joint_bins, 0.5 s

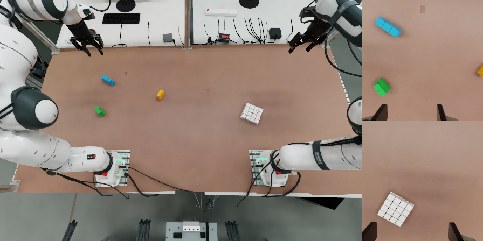R joints -2 0 -2 -99 -1 94 -9, 533 -569 413, -10 -1 -99, 7 -100 0, 89. L joints 4 6 -5 -91 -1 88 -7, 551 508 411, -15 -2 -99, 10 -99 0, 65. Camera -46 36 1054, 31 2 -95, -1 -100 -2

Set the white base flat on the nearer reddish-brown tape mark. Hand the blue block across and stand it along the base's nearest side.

130 106 132 76 127 153 128 255 134 145 134 125 123 143 108 183
